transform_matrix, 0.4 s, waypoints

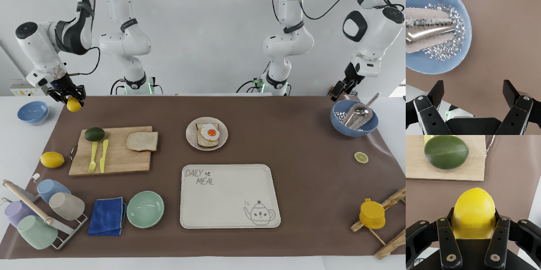R 349 -586 160, -1 1 -100, 9 -100 -1, 53. L 366 547 207, 0 0 -100, 50 -87 0, 84. Camera 1065 -56 889, -59 2 -80, 2 100 1
right matrix: 0.996 0.089 -0.013 0.349 0.089 -0.996 0.012 -0.586 -0.012 -0.013 -1.000 0.160; gripper: 0.053
left matrix: 0.866 0.501 0.004 0.366 0.501 -0.866 0.001 0.547 0.004 0.002 -1.000 0.207; gripper: 0.084

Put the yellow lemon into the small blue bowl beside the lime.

right matrix: 0.999 0.053 0.005 0.309 0.053 -0.999 0.005 -0.772 0.006 -0.004 -1.000 0.165; gripper: 0.013
left matrix: 0.866 0.500 0.005 0.366 0.500 -0.866 0.000 0.547 0.004 0.002 -1.000 0.207
